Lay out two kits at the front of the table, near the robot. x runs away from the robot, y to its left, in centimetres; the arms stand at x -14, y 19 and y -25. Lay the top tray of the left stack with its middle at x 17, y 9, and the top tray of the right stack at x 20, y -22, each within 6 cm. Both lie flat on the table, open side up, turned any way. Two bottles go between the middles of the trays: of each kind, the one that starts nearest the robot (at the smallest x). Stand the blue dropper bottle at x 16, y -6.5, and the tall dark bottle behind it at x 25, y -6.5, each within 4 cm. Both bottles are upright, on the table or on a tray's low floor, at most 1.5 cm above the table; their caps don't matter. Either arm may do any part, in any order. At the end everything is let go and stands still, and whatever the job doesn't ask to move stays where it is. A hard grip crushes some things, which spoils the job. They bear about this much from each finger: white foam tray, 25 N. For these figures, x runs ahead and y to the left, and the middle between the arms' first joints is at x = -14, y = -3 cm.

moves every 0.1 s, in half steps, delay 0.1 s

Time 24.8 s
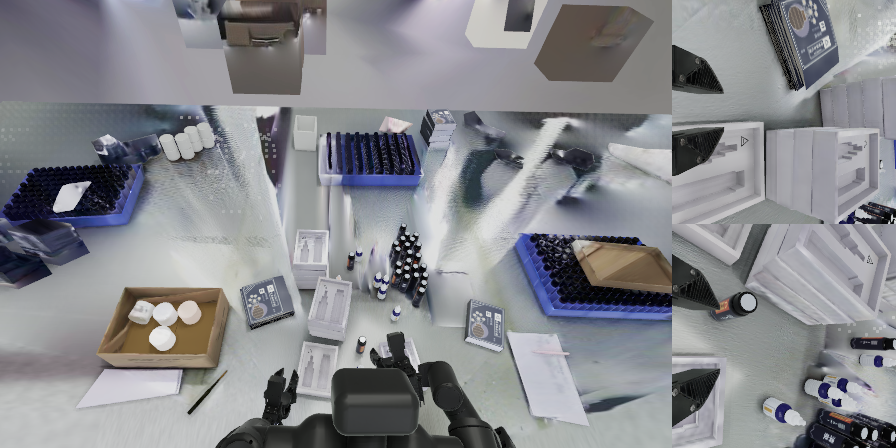C549 R551784356486575565598500520054e612757263 L470792340513557581599500484033e425725218

done
